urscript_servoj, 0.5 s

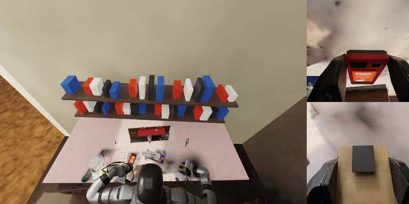R joints 7 -62 -2 7 33 -7 70, 204 -224 15, 29 76 -59, 93 -37 -3, 54. L joints 2 77 7 -43 57 -59 -55, 190 183 17, 41 -9 -91, 23 97 1, 47. Camera -69 12 1021, 70 1 -72, 4 -100 3
servoj([0.1166, -1.0827, -0.0263, 0.1245, 0.5709, -0.1287, 1.2235]) # right
rq_move(82) # right
servoj([0.0331, 1.3407, 0.1274, -0.7503, 0.9975, -1.0249, -0.9519]) # left
rq_move(104) # left

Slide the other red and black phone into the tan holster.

servoj([0.1410, -1.1842, -0.0941, 0.0086, 0.6636, -0.0294, 1.2335]) # right
rq_move(122) # right
servoj([-0.0401, 1.4425, 0.1577, -0.7481, 0.8630, -0.9920, -0.9822]) # left
rq_move(142) # left
